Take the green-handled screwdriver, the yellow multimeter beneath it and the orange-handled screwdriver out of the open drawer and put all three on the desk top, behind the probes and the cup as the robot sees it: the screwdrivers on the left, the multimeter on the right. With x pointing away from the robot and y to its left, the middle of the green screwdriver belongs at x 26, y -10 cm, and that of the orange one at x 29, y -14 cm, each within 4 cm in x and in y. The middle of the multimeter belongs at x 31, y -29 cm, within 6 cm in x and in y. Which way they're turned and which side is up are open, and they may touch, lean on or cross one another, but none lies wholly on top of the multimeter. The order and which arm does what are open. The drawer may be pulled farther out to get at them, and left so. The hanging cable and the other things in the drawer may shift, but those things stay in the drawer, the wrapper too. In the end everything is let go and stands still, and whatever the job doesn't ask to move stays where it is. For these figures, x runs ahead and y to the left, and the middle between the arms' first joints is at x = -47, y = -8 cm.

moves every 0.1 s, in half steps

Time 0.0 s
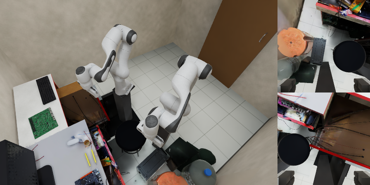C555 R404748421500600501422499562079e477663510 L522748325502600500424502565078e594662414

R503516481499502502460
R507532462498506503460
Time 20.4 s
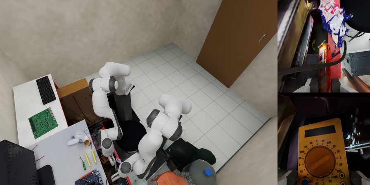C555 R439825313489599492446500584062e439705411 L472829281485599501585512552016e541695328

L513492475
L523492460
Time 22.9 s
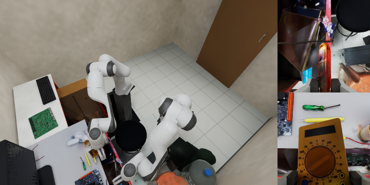C555 R425782316488599493451500587062e437682428 L480797274485599501585513552016e557677336

R388506501501506498490
R391504497500506500490
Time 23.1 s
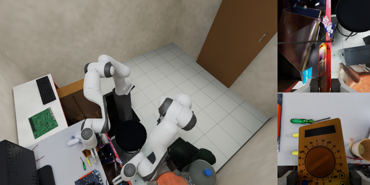C555 R413782317488599494453500588062e433683428 L480797274485599501585513552016e557677336

R391502497500506500490
R391502497500506500490
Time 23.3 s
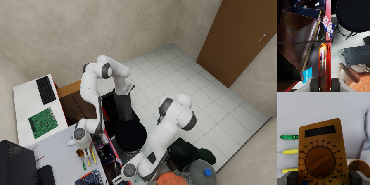C555 R401782317487599494455500589062e429685428 L480797274485599501585513552016e557677336

R391504497501506498490
R391504497501506498490
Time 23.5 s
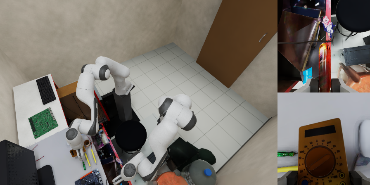C555 R390783317487599494457500590062e425688427 L480797274484599501585513552016e557677336

R388502498501506498490
R389504496500506500490
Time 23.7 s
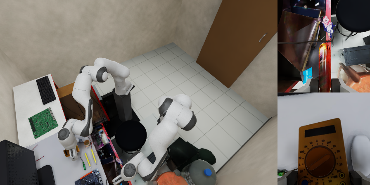C555 R378783317487599494459500591062e421692426 L480797274485599501585513552016e557677336

R389504496500506500490
R392504496501506498490
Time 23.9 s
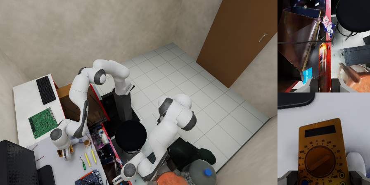C555 R366783317487599495462500592062e417697425 L480797274484599501585513552016e557677336

R408512496501506498490
R421520495
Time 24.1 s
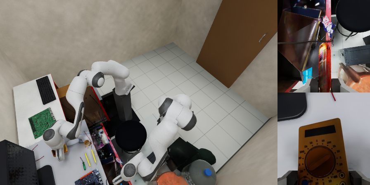C555 R356784317487599495463500593062e414702424 L480797274484599501585513552016e557677336

R457548494
R478566493
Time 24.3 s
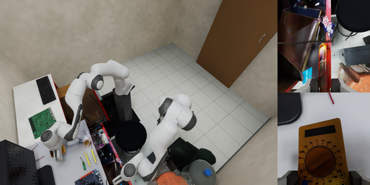C555 R352790317488599495464500593062e412708422 L480797274484599501585513552016e557677336

R494562494
R497546493
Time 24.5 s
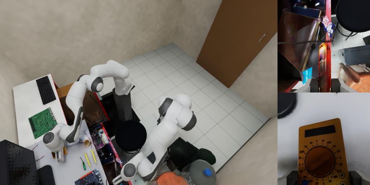C555 R352796316488599495463500593062e411712421 L480797274484599501585513552016e557677336

R499520497
R501510498
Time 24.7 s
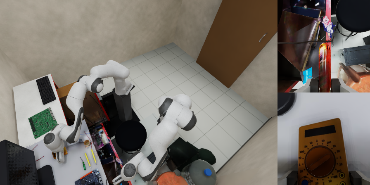C555 R352798316488599495463500593062e411713421 L480797274484599501585513552016e557677336

R498504499
hold
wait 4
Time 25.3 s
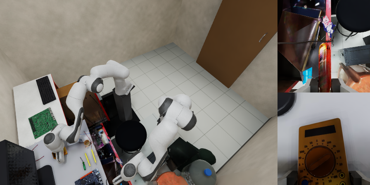C555 R352798316487599495463500593062e411713421 L480797274484599501585513552016e557677336

hold
hold
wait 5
